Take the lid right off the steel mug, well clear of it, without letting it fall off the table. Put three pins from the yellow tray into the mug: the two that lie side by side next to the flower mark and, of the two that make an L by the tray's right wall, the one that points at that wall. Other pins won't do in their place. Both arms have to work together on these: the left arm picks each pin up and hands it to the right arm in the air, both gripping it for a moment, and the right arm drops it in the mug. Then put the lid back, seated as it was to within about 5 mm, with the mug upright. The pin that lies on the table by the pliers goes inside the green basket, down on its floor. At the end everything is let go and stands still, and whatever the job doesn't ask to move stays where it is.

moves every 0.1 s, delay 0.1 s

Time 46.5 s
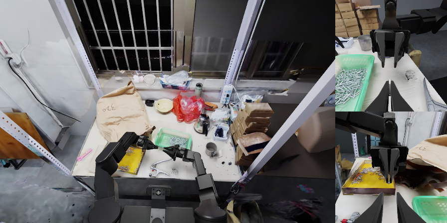C548 R491768400404498529529493595018e568768320 L482769402595517474473505404003e408723359

R490495502 L499493501
R497496502 L500494501
R498496502 L500495500
R498496502 L499497501
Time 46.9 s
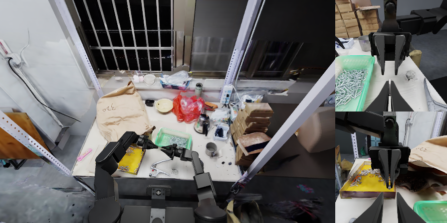C548 R487768402404497529529493596018e565768322 L482768402595517474472506404003e408722359

R498496502 L499498500
R498497501
R497498500
R498499500
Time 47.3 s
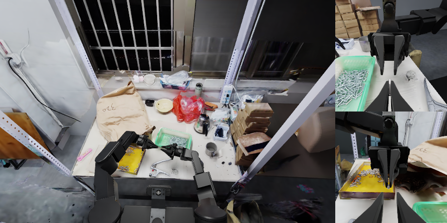C548 R487767402404497529529493596018e565767323 L482767403595518474472507404003e408722359

R498499500
hold
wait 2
R496500500
R492500500
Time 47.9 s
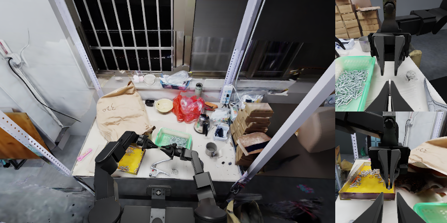C548 R487767402404497528529493596018e565767323 L482767403595517474472507404003e408722359

R488500500
R489500501
R494500501
hold
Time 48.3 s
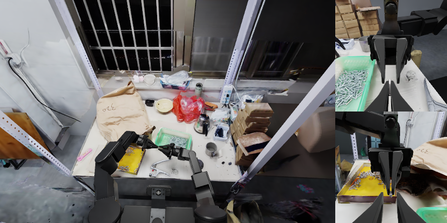C548 R483767402404497528528493596018e562767324 L482767403595517474472507404003e408722359

hold
hold
R501501501500500500481
R501501501500500500481
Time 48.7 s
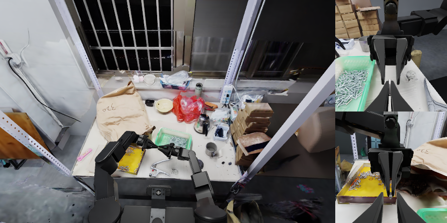C548 R482767403404496528528493596012e562767324 L482767403595517474472507404003e408722359

R501501500500500500493
hold
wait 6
L500500500500500500530
L500500500500500500530
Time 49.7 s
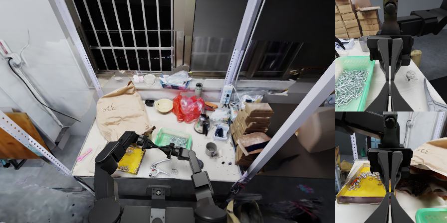C548 R482767403404496528528493596002e562767324 L482767402595517474472507404006e408722359

L500500500500500500523
L500500500500500500505
hold
hold
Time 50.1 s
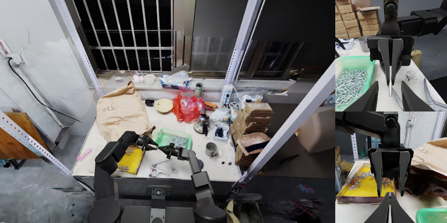C548 R482767403404496528528493596002e563767324 L482767402595517474472507404031e407722359

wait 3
R512500498 L490501501501500503500
R523501496499501499498 L479502502502500506500
R545502500496506495498 L476510497504500519496
R563506503493510492498 L478517492507499529500
R572506506492514489498 L488511486508501527492
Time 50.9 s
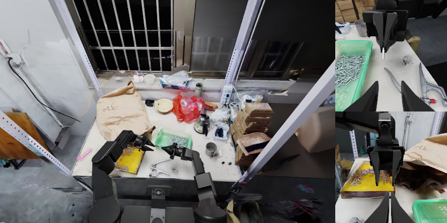C548 R488766402404500529529495595002e566767322 L475771403591533475472505404030e404720358

R571505510491516487498 L491516481507502529494e481500488
R569501510491515487498 L491521480507502530492e485491494
R568502509490515487498 L482526481508503535495
R570502509490516487498 L484519483507501533493
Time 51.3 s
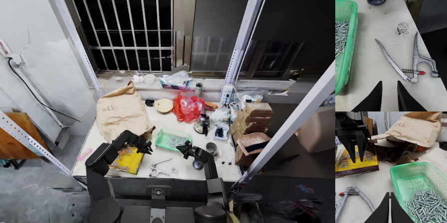C548 R518769405415524547550504587002e580767312 L469779397564575483471504404019e396720354

R570503508490515487498 L486520482508503534495
R569503508490515486498 L488522480507504533493
R570502510490515486498 L490524479506503532500
R568498510491515487498 L499531484504503520500
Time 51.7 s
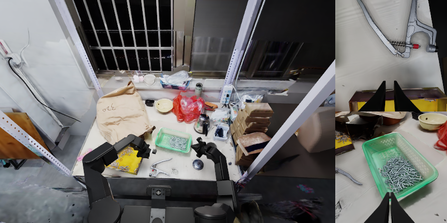C548 R544772408434548557568507573002e592761308 L462788392522597495471501404009e396715355

R569498511490515487498 L514535488501504506500
R568495514491515487498 L514532494
R569494516492516487498 L509527494
R550506518494512490498 L499514501
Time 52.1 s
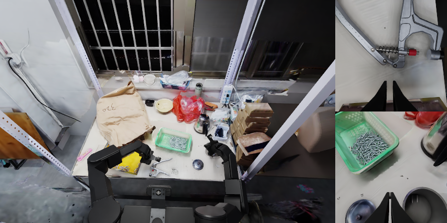C548 R569774410456568559582504557002e599755307 L465798387512599497467501406008e400719357

R531516519496508494498 L497507503
R510520517497504498498 L498504502
R498521514 L498504502
R492513509 L498504502
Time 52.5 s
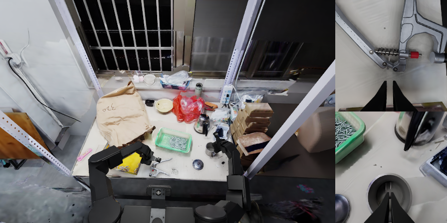C548 R582779416469574559588498548002e602751310 L465800388512599497467501405008e401720357

R491505505 L498504502
R495499503 L499504501
R496498503 L500503499
R496499502 L500502499
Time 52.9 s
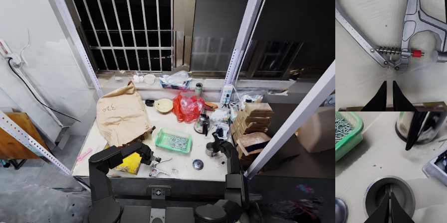C548 R581782417468575559588499548002e600751312 L465800388511599497468501405008e401720357

R497500501
hold
hold
hold
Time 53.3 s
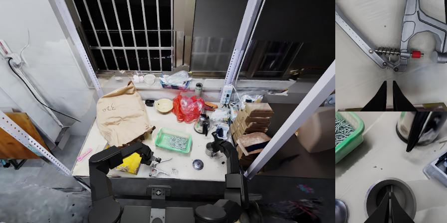C548 R580782417468574559588500548002e600751312 L465801388511599497468501405008e402720357

hold
R499508501 L501501501500502500500
R498516503 L502503501500504500500
R498522502 L504503501499505500500
R499522501 L504503502499505500500
R501513501 L503503503500505500500
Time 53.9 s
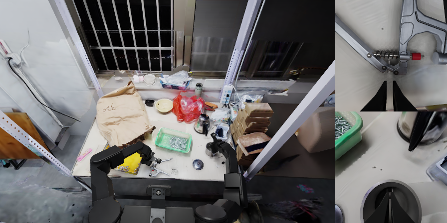C548 R579786419467574559587499549002e599752313 L466802388511599496463500407008e403721357

R502505500 L502503503501504500500
R501499501500501500518 L501503502
R500499500500501500518 L501503501
R500499500500500500514 L501502500
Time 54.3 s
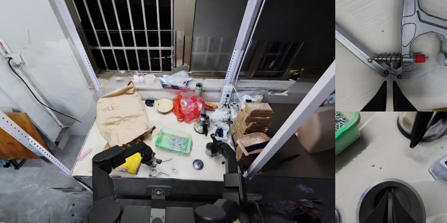C548 R579789419468574558587500549005e598752314 L467804389510599496458501409008e405721358

L501502499
R504489495
R507478491
R505470476502502500511
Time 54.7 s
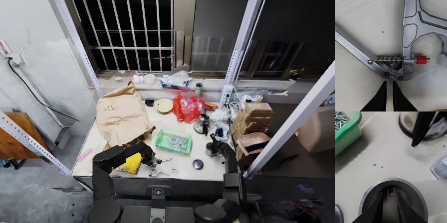C548 R578788418467575557587501549019e599753312 L467804389510599496458501409008e406721358

R507471462501505499511
R494494446501507498529
R479507445502509498524
R467516440501509498536
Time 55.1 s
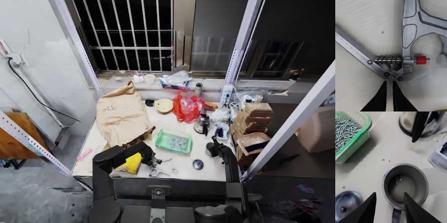C548 R577781405473575561592501540044e599758300 L467804389510599496458501409008e406721358

R458516442501508501524
R459515444502508502537
R465516446502509501525
R473523471500505501515
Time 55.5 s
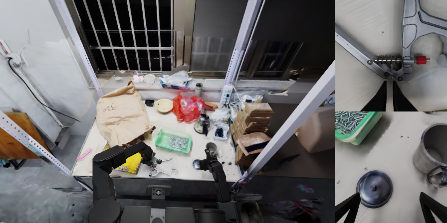C548 R565787388482575564596499528084e591770282 L467804389510599496458501409008e406721358

R480528497
R495525514
R498523512
R499513506
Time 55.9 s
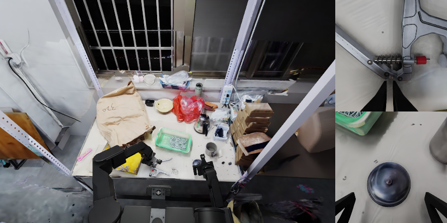C548 R557797383485574566597500523098e583775276 L467804389510599496458501409008e406721358

R499507502
R499502500
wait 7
L500502499
L500504499
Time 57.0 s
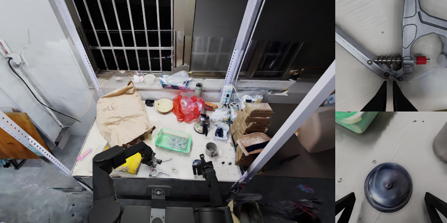C548 R557799384485575565597500523098e582775277 L467805389510599496458501409008e406722358

L501505498
L501504499
L501504500
L500504500
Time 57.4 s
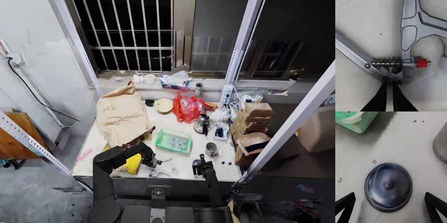C548 R557799384485575565597500523098e582775277 L467806388510599496458501409008e406722358

L500503499
hold
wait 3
L500500499
L500500499499500500492
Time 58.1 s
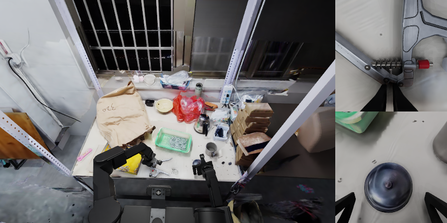C548 R557799384485575565597500523098e582775277 L467807388510599496458501409008e407723358

L500500499499500500492
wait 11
L499500501
L497499501
L495499502
L493499503
L492499504
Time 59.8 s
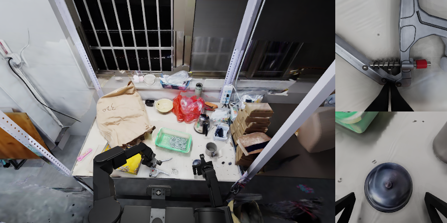C548 R557799384485575565597500523098e582775277 L467807388510599495457500410002e407723358

L490499505
L490499505
L490499505
L491499504
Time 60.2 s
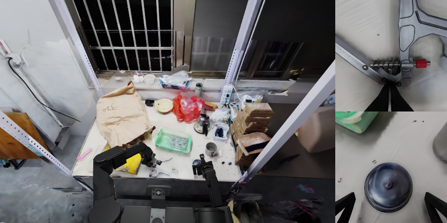C548 R557799384485575565597500523098e582775277 L467807388512599494456500410002e406723358

L491499504
L491499504
L491500504
L491500504
L491500503
L491500503
L492499503
L496499501
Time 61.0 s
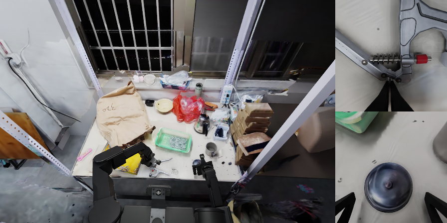C548 R557799384485575565597500523098e582775277 L465807388511599495457500409002e406722358

L499499501
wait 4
L502499499
L502499499
L502499499
L502499499
L502499499
L502499499
L502499499
hold
L497498502
L494498503
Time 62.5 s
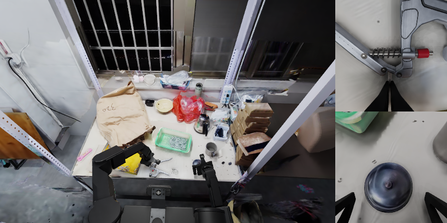C548 R557799384485575565597500523098e582775277 L464807389510599495458500409002e405722358

L491495505
L492492505
L494474505
L498458503
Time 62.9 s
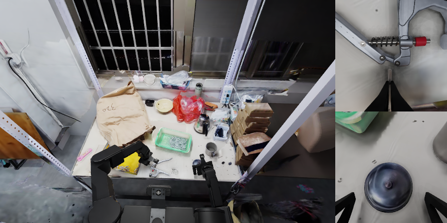C548 R557799384485575565597500523098e582775277 L461804390509599494458499409002e403719358

L505450513503489498498
L514452519503479496498
L518472522503473496498
L520488524503468495498
